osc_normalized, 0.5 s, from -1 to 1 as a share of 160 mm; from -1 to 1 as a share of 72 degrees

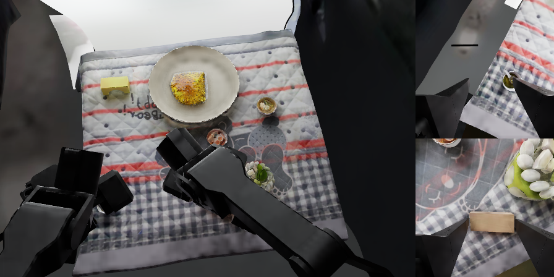R 363 -44 25, 17 -10 -98, -53 -85 0, 69. L 356 208 74, 37 21 -91, 49 -87 0, 65. Camera 153 0 766, 42 -5 -91, -10 -100 0

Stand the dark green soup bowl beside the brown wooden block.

[-0.019, -0.105, 0.297, -0.005, -0.012, 0.056, -0.92, 0.000, 0.000, 0.003, 0.001, 0.001, 0.000, -0.53]
